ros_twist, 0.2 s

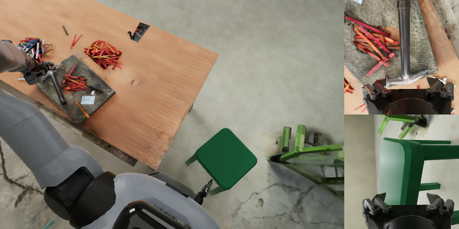R 252 -165 446, 90 -13 -41, -40 6 -91, 89. L 281 826 853, 22 36 -91, -85 53 0, 89. Camera 103 7 1697, 32 18 -93, 48 -88 0

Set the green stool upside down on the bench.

right_twist: {linear: {x: 0.000, y: 0.000, z: 0.000}, angular: {x: 0.00, y: 0.00, z: 0.00}}
right_gripper: {position: 0.090}
left_twist: {linear: {x: -0.001, y: -0.004, z: -0.003}, angular: {x: 0.00, y: 0.00, z: 0.00}}
left_gripper: {position: 0.090}
